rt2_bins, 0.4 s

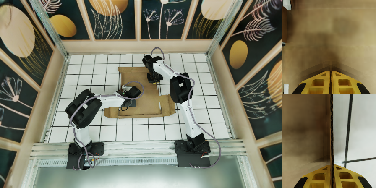R 450 -126 28, 14 -20 -97, 2 -98 21, 2. L 303 72 15, 46 1 -89, 2 -100 0, 0. Camera -165 5 951, 49 -2 -87, -2 -100 1

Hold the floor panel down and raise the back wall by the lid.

0 127 127 135 126 122 128 255 128 128 128 128 128 128 255
